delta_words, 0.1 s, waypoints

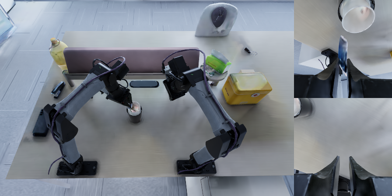R 127 700 461, -21 89 40, 89 0 46, 17. L -87 727 433, 23 97 2, 48 -13 87, 13. Camera 954, 0 84 55, 100 0 0

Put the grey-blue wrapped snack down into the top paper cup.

R near 1 tipaway 0 close 1 L right 8 down 9 away 17 tipnear 7 ccw 10 tipright 1 close 13
